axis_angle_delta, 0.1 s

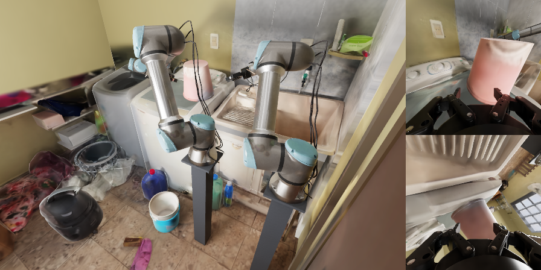R 573 355 1009, -42 82 -38, -88 -27 39, 88. L 432 691 1004, 70 -58 -42, -64 -77 0, 87. Camera -656 -177 1442, 71 42 -56, 51 -86 0

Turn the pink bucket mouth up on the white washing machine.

right position: -2.5 7.0 0.7; rotation: 0.46 -0.77 0.44 25.0
left position: 0.0 0.0 0.0; gripper: 8.7
